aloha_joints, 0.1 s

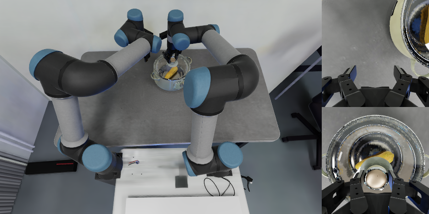R joints -171 -69 87 -108 -90 -22, 597 -72 192, 0 0 -100, 52 -86 0, 43. L joints -207 -67 86 -109 -90 12, 628 125 183, 0 0 -100, -64 -77 0, 70. Camera -177 9 998, 48 0 -88, -2 -100 -1
[-3.617, -1.167, 1.498, -1.905, -1.572, 0.216, 0.82, -2.989, -1.202, 1.521, -1.888, -1.568, -0.391, 0.51]

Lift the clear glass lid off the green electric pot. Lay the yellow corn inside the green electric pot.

[-3.617, -1.166, 1.499, -1.905, -1.571, 0.216, 0.82, -2.988, -1.202, 1.521, -1.888, -1.568, -0.390, 0.11]
